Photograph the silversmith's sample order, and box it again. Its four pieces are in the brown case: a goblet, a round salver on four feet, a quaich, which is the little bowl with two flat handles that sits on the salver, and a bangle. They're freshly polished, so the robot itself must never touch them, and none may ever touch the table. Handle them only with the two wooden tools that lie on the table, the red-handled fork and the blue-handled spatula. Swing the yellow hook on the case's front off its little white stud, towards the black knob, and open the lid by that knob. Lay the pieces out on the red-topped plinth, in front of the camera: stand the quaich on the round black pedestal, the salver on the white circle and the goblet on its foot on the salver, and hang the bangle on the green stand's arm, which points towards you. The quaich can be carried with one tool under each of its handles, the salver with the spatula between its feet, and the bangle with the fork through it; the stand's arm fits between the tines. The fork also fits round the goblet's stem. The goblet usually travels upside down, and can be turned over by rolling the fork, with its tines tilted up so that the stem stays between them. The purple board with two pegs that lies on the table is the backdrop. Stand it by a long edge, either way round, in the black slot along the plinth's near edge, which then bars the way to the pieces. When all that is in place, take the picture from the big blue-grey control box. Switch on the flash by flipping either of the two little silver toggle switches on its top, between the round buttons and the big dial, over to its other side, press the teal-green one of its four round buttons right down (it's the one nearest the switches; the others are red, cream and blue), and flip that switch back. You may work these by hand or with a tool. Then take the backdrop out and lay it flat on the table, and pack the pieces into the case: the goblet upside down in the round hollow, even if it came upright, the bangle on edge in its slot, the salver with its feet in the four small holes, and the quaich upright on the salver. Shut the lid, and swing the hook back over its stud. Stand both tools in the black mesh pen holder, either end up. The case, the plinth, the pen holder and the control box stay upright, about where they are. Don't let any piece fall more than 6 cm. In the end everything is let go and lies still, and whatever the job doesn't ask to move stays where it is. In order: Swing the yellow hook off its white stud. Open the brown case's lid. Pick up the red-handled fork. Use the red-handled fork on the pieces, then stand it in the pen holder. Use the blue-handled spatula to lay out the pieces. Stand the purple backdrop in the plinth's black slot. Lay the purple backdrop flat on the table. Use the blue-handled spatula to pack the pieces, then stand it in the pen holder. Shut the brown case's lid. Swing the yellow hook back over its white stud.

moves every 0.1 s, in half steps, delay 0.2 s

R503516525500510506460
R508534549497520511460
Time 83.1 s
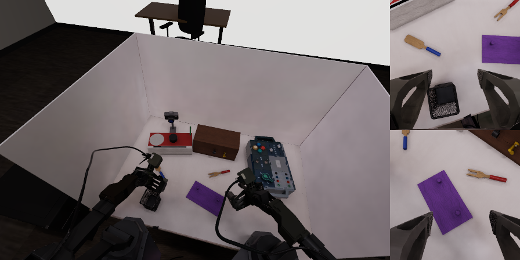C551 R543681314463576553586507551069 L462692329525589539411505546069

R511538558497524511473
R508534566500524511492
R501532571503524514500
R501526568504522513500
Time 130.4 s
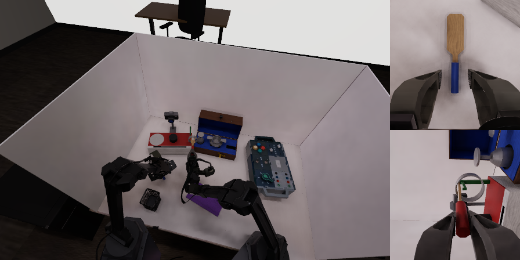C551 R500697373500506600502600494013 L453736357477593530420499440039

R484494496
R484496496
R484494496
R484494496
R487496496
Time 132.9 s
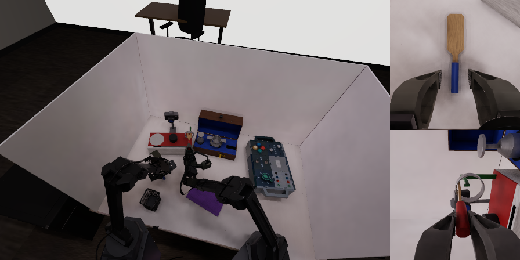C551 R496698383497505600500600495013 L453736357477593530420499440039

R507502513
R509500508
R510498507
R507498507
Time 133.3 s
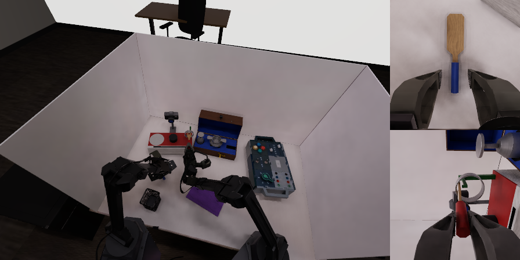C551 R496698384497505600500600495013 L453736357477593530420499440039

R510500507
R509500506
R503498503
hold
hold
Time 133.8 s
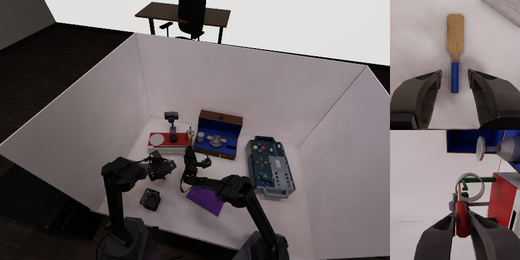C551 R497698385498505600501600495014 L453736357477593530420499440039

hold
R500502500
R504504501
R504502501
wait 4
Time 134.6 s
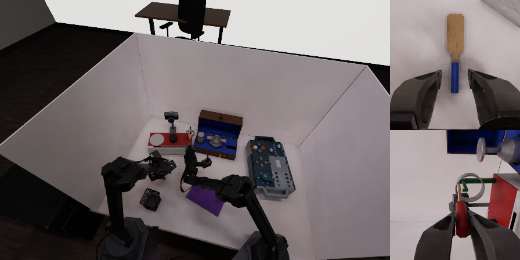C551 R497698385498505600501600495014 L453736357477593530420499440039

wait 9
R500500500
R499500501501500501490
R499506501
R500512503
R500516503
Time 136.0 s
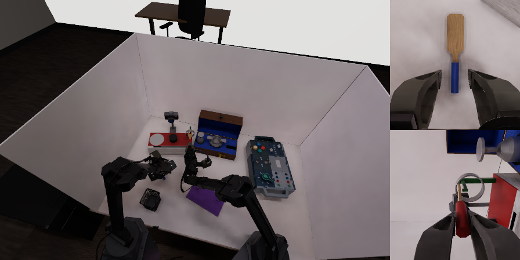C551 R497699385498505600500600495014 L453736357477593530420499440039

R499514501
R499506504
R499508504
R497508503
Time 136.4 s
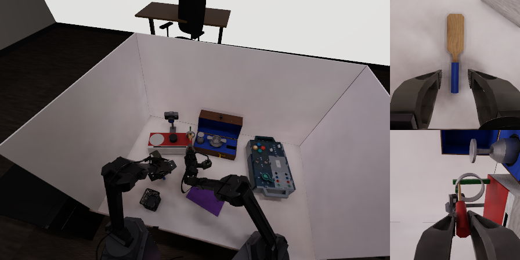C551 R498702385498505600501600495014 L453736357477593530420499440039

R497508503500500500490
hold
R497496503
R496494504
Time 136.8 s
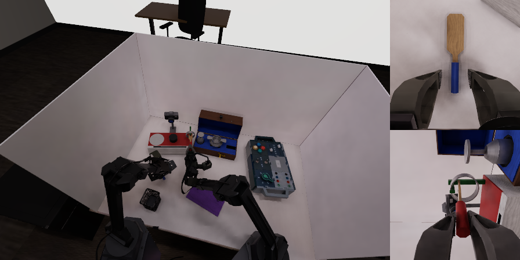C551 R498704385498505600501600495014 L453736357477593530420499440039

R497496503
R496494504
R496496504
R497496503
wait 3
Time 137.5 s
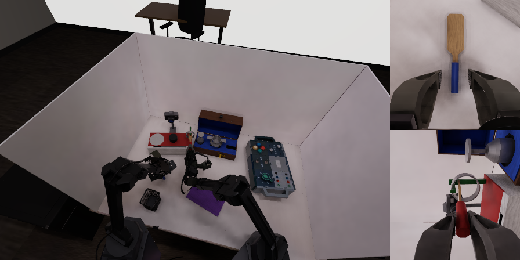C551 R497704385498505600501600495014 L453736357477593530420499440039

R501496499 L500516497
R503490497 L503528497
R501490484 L501536496
R500490472 L500534497
R499486463 L499526499
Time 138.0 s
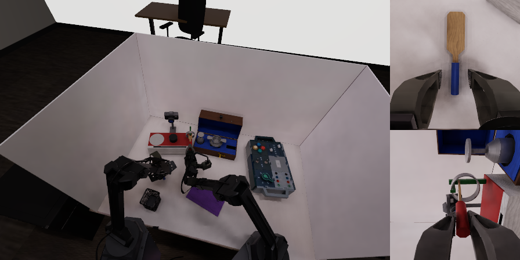C551 R498705385498506600501600494014 L453739357477593530420500440039

R489480456501498501490 L499520501
R488480449497496503490 L501512501
R493478446494498503490 L501506501
R512476442493496496490
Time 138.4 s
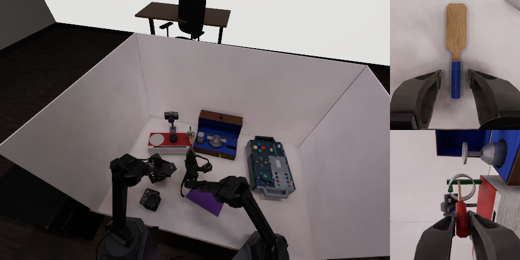C551 R498705380499507600502600494014 L453743356477593530419499441039

R527474440493492487490
R549476447493488479490
R561476451494486475490
R546482467497490480490
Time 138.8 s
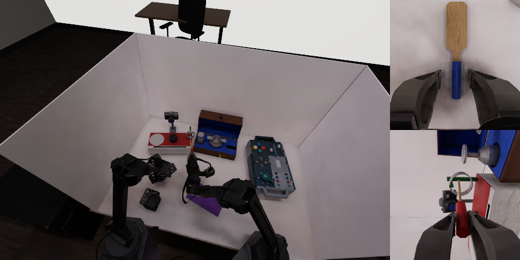C551 R502702370496512599509599489013 L452743356477593529419499441039

R555486472498488479490
R565488465497484475490
R555488469497486477490
R559488474498484476490
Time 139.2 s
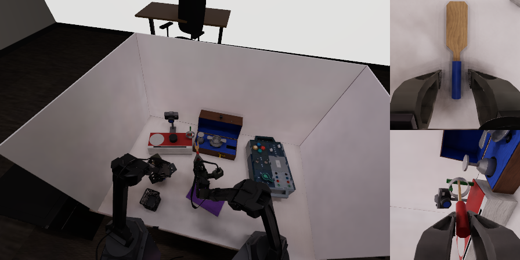C551 R511699364489515598524596488013 L453744356477593529420499441039

R567492468498478473490
R553496477500484480490
R559500479500482480490
R563500475500476475490
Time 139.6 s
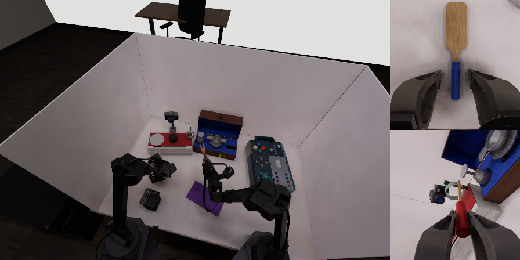C551 R522697361482517597538592491014 L453743357477593530420499441039

R561500481500482480490
R566502481500484480490
R567506473500480477490
R569504475500482477490
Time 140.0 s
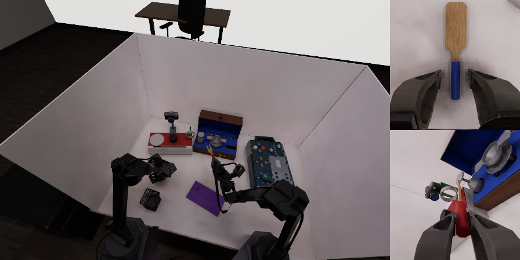C551 R530696359474519595548588496014 L453743357477593530420499441039

R577506475500484477490
R576506471500484477490
R579506470500484477490
R580506472498486476490
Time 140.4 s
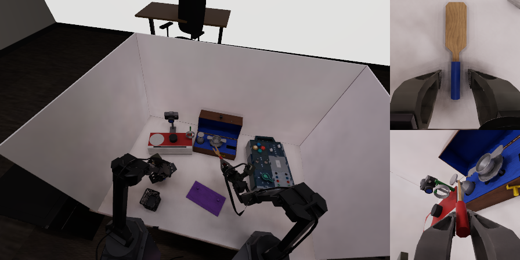C551 R542695357466521592559581503014 L453743357477593530420499441039

R577506472500486475490
R573508471501488476490
R576506473502488475490
R577504478502488472490
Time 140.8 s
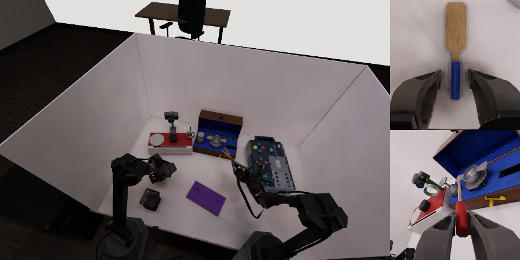C551 R556694354462525589570571510014 L453743357477593530420499441039

R570502482504490473490
R562502482502490475490
R554500485501490476490
R546502487501492479490
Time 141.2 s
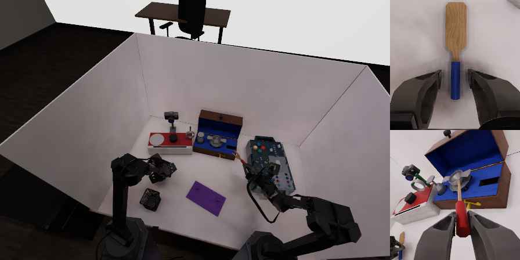C551 R569693351460528587580558517013 L453743357477593530420499441039

R537502491500492483490
R528506491498492487490
R522510491498494490490
R518510493497496494490
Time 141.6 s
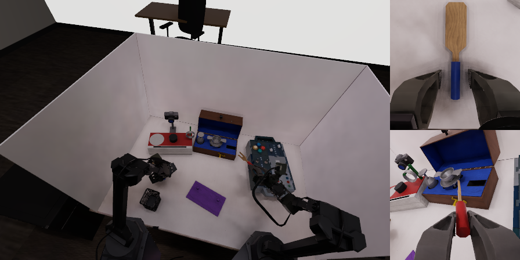C551 R577693349459533585586546524013 L453743357477593530420499441039

R517512494497498494490
R515512496496498496490
R515512496496498496490
R517512494496498496490
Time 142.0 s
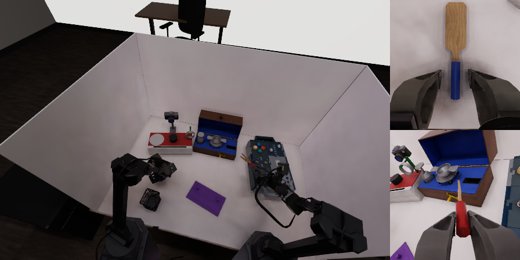C551 R580694348458535584588540527013 L453743357477593530420499441039

R511512497
R507510498
R501508499
R503508500
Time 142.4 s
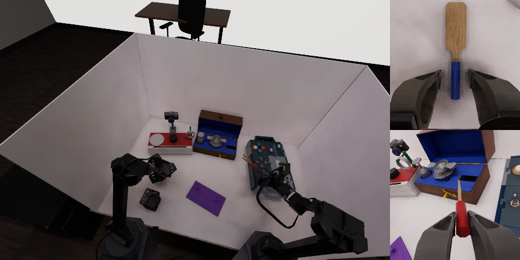C551 R582694347458538582589537529014 L453743357477593530420499441039

R501508499
R503508500
R501506499
hold
hold
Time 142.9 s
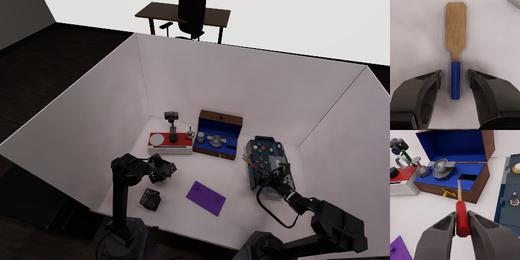C551 R582695347458538582588537528014 L453743357477593530420499441039

hold
hold
hold
L499500499500500500461
L500500500500500500461
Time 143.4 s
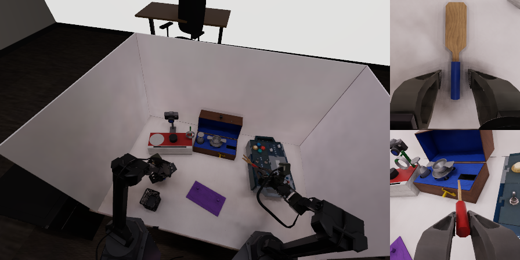C551 R582695347458538582588538527014 L453743357477593530420499441039

L500500497500500500476
L500500500500500500488
L499500499500500500488
L499500499500500500488
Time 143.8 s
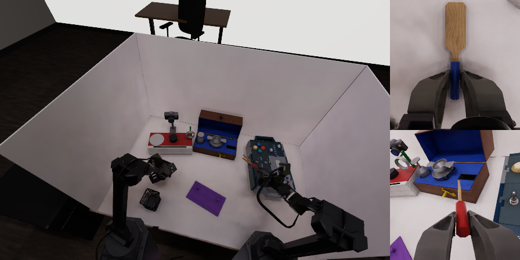C551 R582695347458538582588538527014 L453743357477593530420499440013

L493466493499500501490
L489432489499500504490
L520406497501508501490
L558400503503518497490
L585436501501528496490
L599468504500534497490
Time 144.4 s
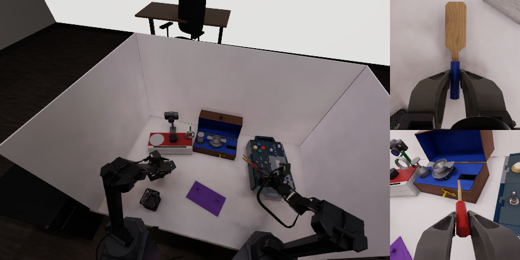C551 R582695347458538582588538527014 L454731356476593529417496444013

L589488503500530497490
L589492503500532497490
L591496501499534499490
L586494503499530499490
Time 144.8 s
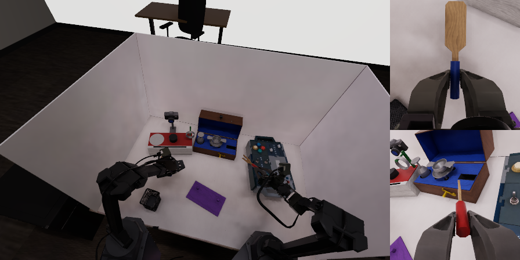C551 R582695347458538582588538527014 L467728356482593532409497458013

L586492503499530499490
L589492503499532499490
L585492501500532500490
L588492501501530499490
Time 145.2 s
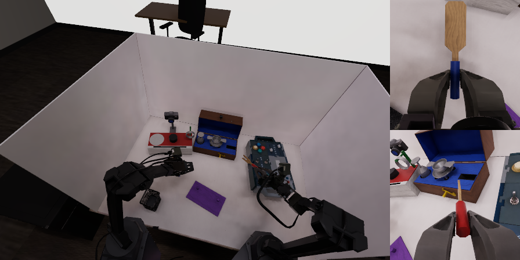C551 R582695347458538582588538527014 L482727356489594533403497478013

L589494503499532499490
L589492503499530499490
L589494508499528499490
L594496513500526500490
